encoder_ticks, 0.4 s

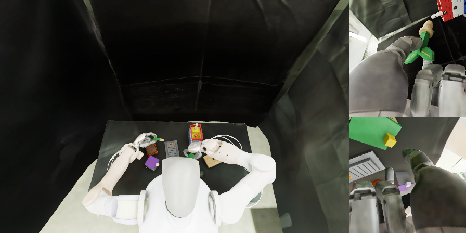R joints 99 -53 -32 104 -101 3 15, 367 -88 112, -18 20 -96, -70 -71 -2, 31, tips -47 -77 199, -43 -115 198, -22 -78 97, -3 -80 91, 16 -85 80. L joints 22 -51 58 95 -56 8 5, 471 146 198, 8 -98 -16, 95 12 -30, 8, tips -39 88 191, -39 104 191, -25 78 97, -3 80 93, 15 86 83. Camera -113 10 1352, 56 0 -83, 0 -100 -1
3171,1441,1685,3231,901,2080,2217,31,-47,-77,199,-43,-115,198,-22,-78,97,-3,-80,91,16,-85,80,2294,1473,2713,3130,1407,2138,2099,8,-39,88,191,-39,104,191,-25,78,97,-3,80,93,15,86,83

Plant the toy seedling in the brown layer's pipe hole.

3171,1441,1685,3231,901,2080,2217,33,-47,-77,199,-43,-114,198,-22,-78,97,-3,-80,91,16,-86,80,2468,1473,2571,3041,1143,2203,2145,0,-39,87,191,-39,104,191,-25,78,97,-3,80,93,15,86,83
